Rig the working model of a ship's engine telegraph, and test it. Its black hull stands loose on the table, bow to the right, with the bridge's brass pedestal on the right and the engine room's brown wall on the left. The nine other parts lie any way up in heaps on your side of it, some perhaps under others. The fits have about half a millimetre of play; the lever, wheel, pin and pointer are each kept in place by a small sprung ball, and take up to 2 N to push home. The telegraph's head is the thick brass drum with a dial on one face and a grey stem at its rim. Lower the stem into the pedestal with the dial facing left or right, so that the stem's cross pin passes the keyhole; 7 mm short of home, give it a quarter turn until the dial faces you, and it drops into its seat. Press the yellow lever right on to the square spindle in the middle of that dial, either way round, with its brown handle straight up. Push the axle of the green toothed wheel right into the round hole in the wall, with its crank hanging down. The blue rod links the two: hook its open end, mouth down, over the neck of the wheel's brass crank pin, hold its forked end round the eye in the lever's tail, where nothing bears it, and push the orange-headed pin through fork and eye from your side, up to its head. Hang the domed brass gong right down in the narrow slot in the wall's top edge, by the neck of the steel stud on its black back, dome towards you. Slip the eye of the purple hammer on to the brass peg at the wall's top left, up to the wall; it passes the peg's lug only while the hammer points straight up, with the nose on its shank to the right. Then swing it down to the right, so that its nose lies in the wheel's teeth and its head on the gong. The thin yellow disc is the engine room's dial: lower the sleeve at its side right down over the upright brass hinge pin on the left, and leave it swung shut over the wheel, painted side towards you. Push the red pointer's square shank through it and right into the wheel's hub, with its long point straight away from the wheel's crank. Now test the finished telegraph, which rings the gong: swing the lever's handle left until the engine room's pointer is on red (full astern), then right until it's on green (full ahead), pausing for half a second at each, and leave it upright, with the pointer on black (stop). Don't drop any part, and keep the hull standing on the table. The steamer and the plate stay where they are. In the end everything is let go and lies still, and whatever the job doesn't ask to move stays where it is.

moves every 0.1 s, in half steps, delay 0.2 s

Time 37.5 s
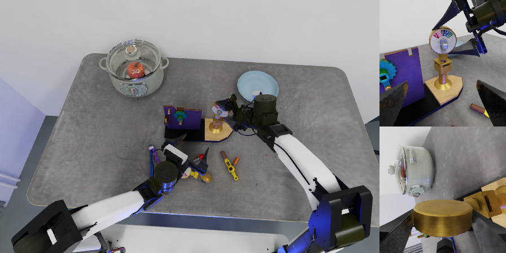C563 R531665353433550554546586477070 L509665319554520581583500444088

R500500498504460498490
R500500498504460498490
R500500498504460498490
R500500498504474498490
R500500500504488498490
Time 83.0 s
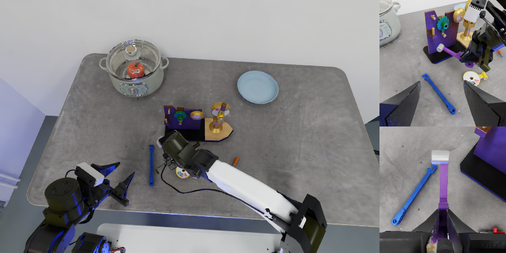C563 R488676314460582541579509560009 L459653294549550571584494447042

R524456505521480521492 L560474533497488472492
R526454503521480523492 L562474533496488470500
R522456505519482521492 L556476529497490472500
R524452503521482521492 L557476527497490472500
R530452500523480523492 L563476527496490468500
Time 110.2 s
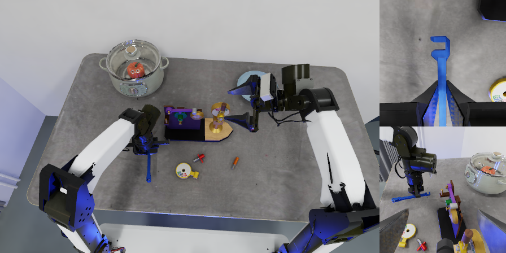C563 R529629333412544519520499598074 L465690317501600498600499508010

R519560483520488465469 L537494520529476475492
R519560483520486465482 L535494522529476475492
R519560483520484465494 L535492524529476477492
R521558483518482465500 L537492524529476477492
R521556483516480465500 L535490524529476475492
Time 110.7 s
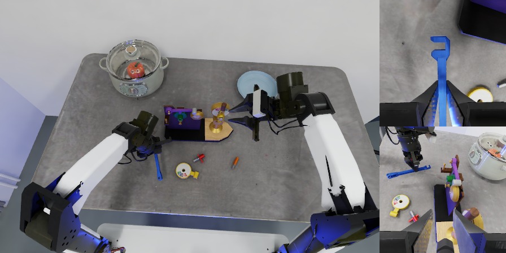C563 R534644330426565519507480598025 L473688319519596523594476523010

R521556481514478465500 L533490526531474474492
R521556481514478465500 L533488526531474474492
R523554481514476465500 L533486526531474476492
R521552481512474467500 L531484528531474476492
R521552479510474467500 L531484528533474474492
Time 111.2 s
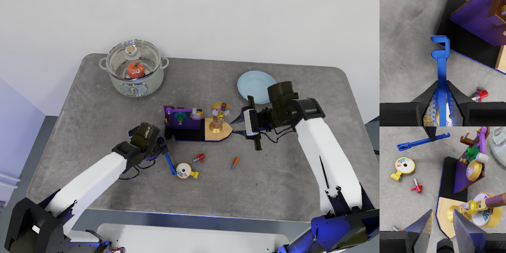C563 R538656326441579516486471595025 L480687322529585544584456531010

R521550479508472468500 L529482529533472474492
R521548481508472470500 L529480529533472474492
R521548481506470470500 L529478529533472474492
R521548483506470470500 L529478527533474474492
R521546483504470470500 L527478525533474474492
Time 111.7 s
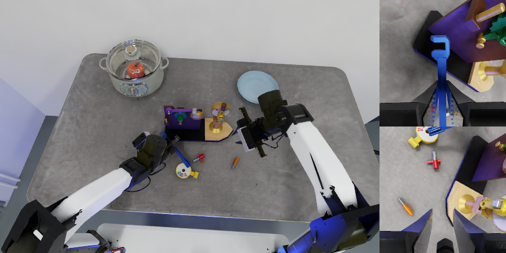C563 R542668322459591511458471586025 L488685326532567567568434533010

R519546485502470470500 L525478525533472474492
R519544485503468472500 L525478525533472472492
R521544483501468472500 L525476523533472472492
R521542485501466472500 L523476521533474472492
R519540487499466472500 L521476519533474472492
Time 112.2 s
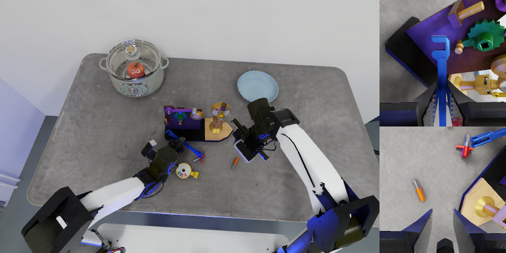C563 R547678318478597506434480572025 L496683330528544585549417527010

R519538487497466472500 L521476519531472472492
R517548487497468474500 L521476517531472472492
R515552487495470476500 L519474517529476475492
R512540493497480484500 L509480512521482481492
R508532496500490492500 L508482510519484483492
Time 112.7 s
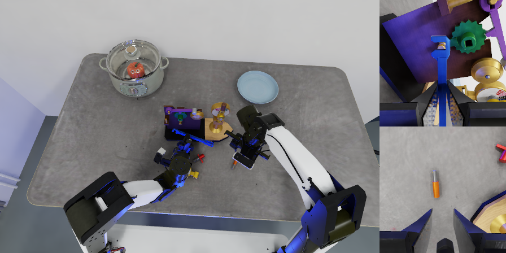C563 R550689316497600502415496553025 L503681334517519597529405514010

R504530498 L510486509519484483492
R502528496 L510488509519484485492
R502520496 L504490506513488489492
R502510496 L500492508510492494492
R502504496 L501496512506494496492
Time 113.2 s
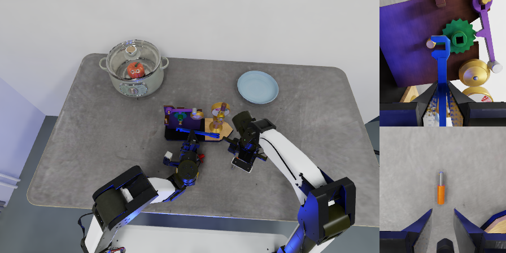C563 R551695316500600503413498550025 L506678336508505600516401504010

R502504494 L499498514506494498492
R504504494 L499498514506494498492
R504504494 L499500514504496498492
R504502494 L499500512504496500492
R502502494 L496502506
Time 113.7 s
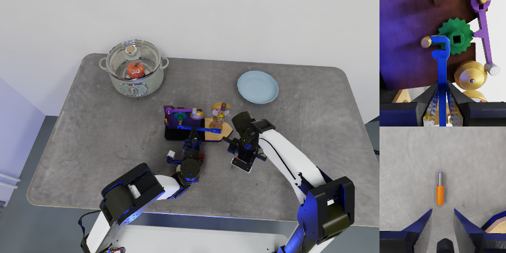C563 R551695316500600503413498549025 L507677340505501600512401500010

R502502494 L496502500
R502502496 L494502500
L494502500
L494502500
L496502500
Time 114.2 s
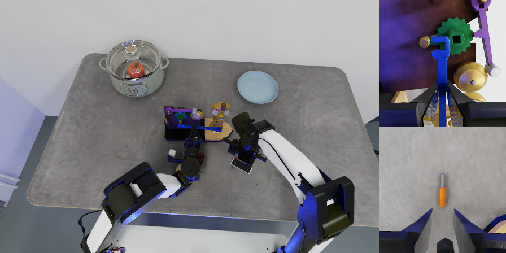C563 R551696316500600502413499549025 L507677340505500600512401499010

L498504500
L498504500
hold
hold
hold
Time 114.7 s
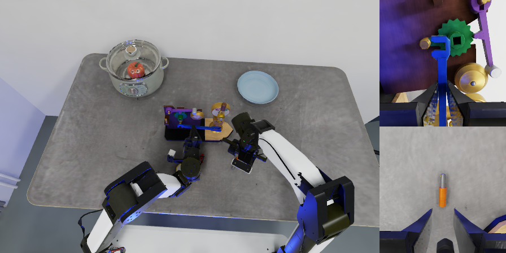C563 R551696316500600502413499549025 L507677340504499600513401499010

hold
R500514500
R500530500
R500536502
R498534506
R498526508
R498522506
R498516504
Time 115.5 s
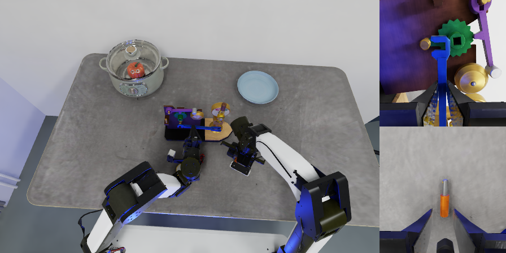C563 R551703315501600501413500549025 L507677340504499600513401499010

R498512504
R498508504
R498504504
R498502502500500500475
R500502502500500500475
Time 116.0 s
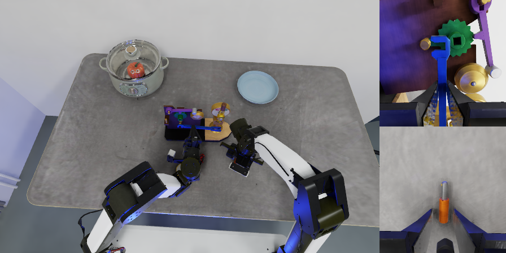C563 R551705315501600502413500549025 L507677340504499600513401499010

R500500502500500500489
R500502502500500498490
R500502502500500498490
hold
hold
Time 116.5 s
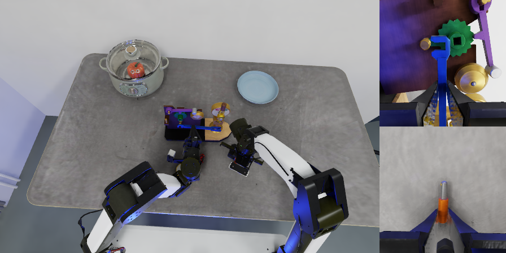C563 R551705316501600501413500549011 L507677340504499600513401499010

hold
R498496500
R500492500
R500484500
R500474500
R500462498
R498452498
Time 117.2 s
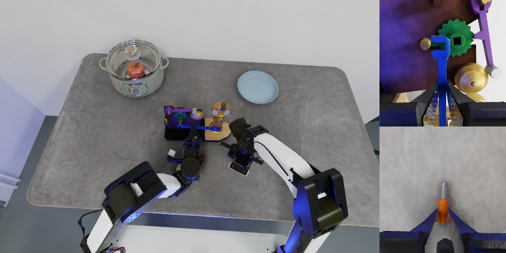C563 R551704316502600501413501549011 L507677340504499600513401499010

R500446496
R500444494
R500450494
R500458494
R500474492
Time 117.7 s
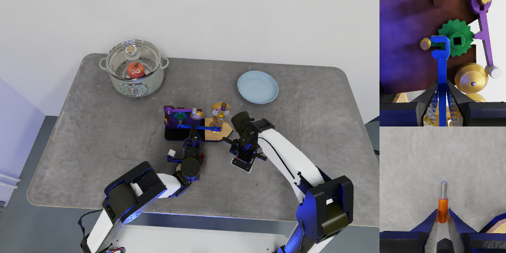C563 R551692316502600502413501549011 L507677340504499600513401499010

R500486494
R498492496
R498492498
R498492498
R498492498
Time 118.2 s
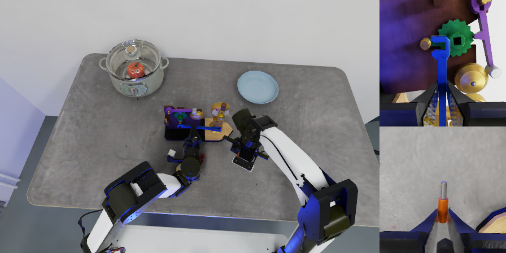C563 R551691316502600501413501549011 L507677340504499600513401499010

R498494498
R498496498
hold
hold
hold
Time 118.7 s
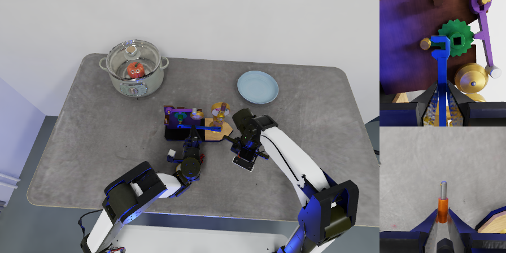C563 R551690316502600502413501549011 L507677340504499600513401499010

hold
R500492508499514510490 L499500484498500498492
R501484516497528518490 L498500470
R501480522495536524490 L499498490
R499484520493536524490 L501494518
R499484520493536524490 L501496520
R499480522493536524490 L505500510
R497478522493536524490 L508500502
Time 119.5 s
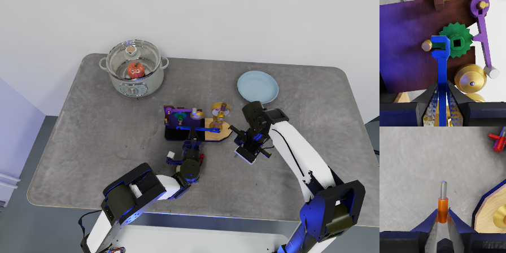C563 R551684321483598501431487571011 L505677340502500600513401500010

R497478522491534524490 L506498500
R497478522489534525490 L506498500
R497478524489536527490 L506498500
R495476524489536527490 L504498500
R495474524489534527490
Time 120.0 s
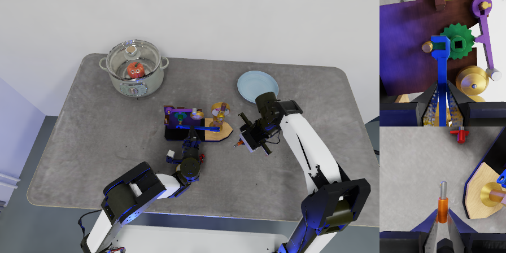C563 R551678327464593502456481588011 L506678340503501600512401500010

R495472524487534527490
R495472524487534529490
R495472524487532529490
R495470526487532529490
R495468526485532529490
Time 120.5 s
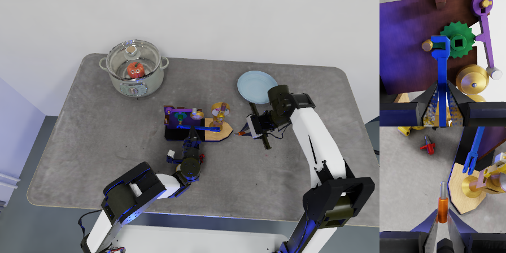C563 R550671333447584506485483597011 L506678340503501600512401500010

R495468526486530531490
R497470524485528529490
R497474520487524525490
R497478516491520520490
R499488512495512512490
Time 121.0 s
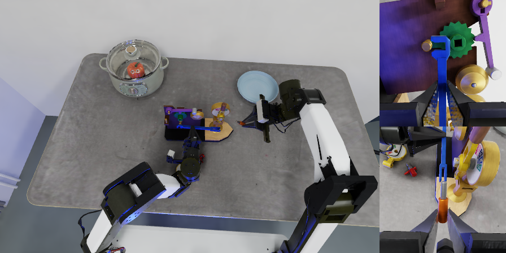C563 R550664337433574511507492599011 L506678340503501600512401500010

R501490512497508510490
R501488512497508512490
R501486514495510514490
R501486514495512514490
R501486514495512514490
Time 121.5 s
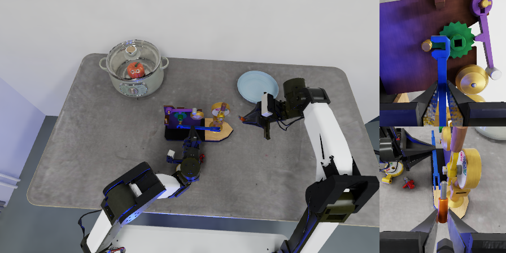C563 R550661339428568513516498599011 L506678340503501600512401500010

R501492512497508510490
R500496508500504504490
R500498506
R500500506
R500500504
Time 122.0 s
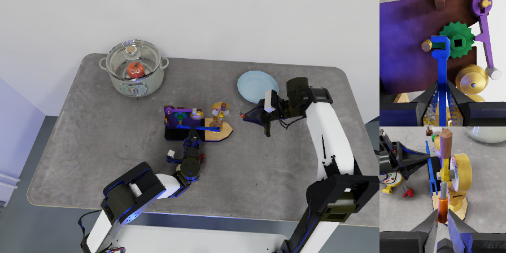C563 R550659340425564515521502598011 L506678340503501600512401500010

R500500506
hold
hold
hold
hold
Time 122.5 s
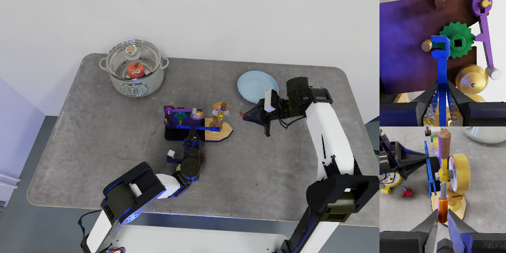C563 R550659341425564516521501598011 L506678340503501600512401500010

hold
L502500506
L503498512
L503502512
L501506514
L501508516498500500492
L499506512
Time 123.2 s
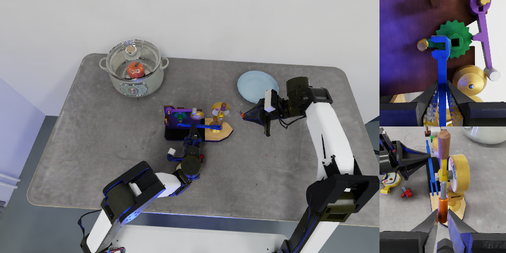C563 R550659341425564516521501598011 L507677342504500600512401500010

L499506512
L499508512498500498492
L499508512
L501510514498502498492
L501512514498502496492
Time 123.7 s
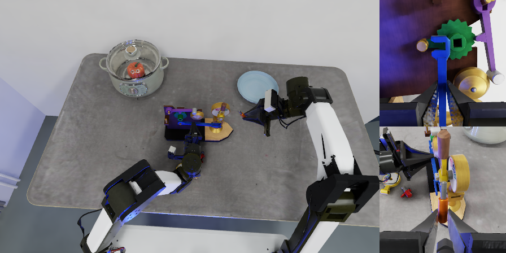C563 R550659341425564516521501598011 L507677344503500600510400500010

L498508508
L500510504500500496492
L500508506
L498506506
L498504506500500496492
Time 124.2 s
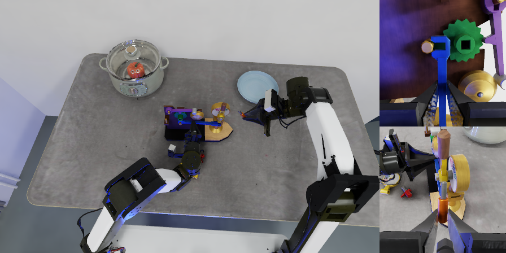C563 R550659341425564516521501598011 L507678346504501600507400501010

L498504504
L498504502
L498506502500498496492
L498508500500498494492
L496510500500498492492
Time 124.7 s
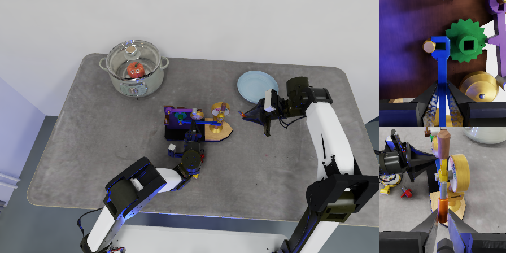C563 R550659341425564516521501598011 L508679346504501600505400501010

L498508498500500492492
L498506498500500492492
L496506498500500494492
L496506498500498494492
L496504498
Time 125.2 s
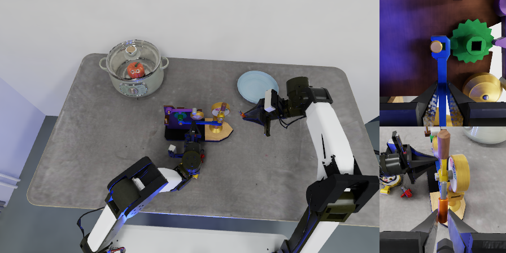C563 R550659341425564516521501598011 L507680346504501600500400501010

L496502498
L498502498
hold
hold
hold
hold
